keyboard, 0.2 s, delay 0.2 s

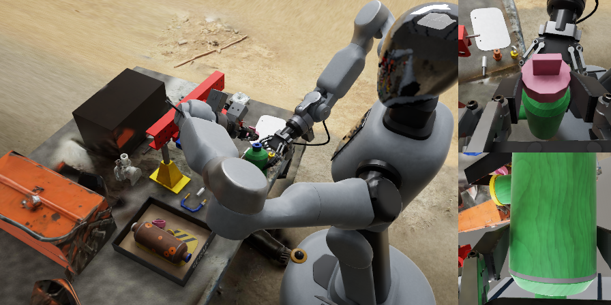R 99 981 812, -73 28 -63, 57 -27 -78, 76. L 76 864 833, 56 68 47, 77 -21 -61, 46. Camera 1189, 1 75 66, 100 -1 0

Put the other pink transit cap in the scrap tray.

R> x41 L> a29 f35 s25 k3 q1 j4 x46
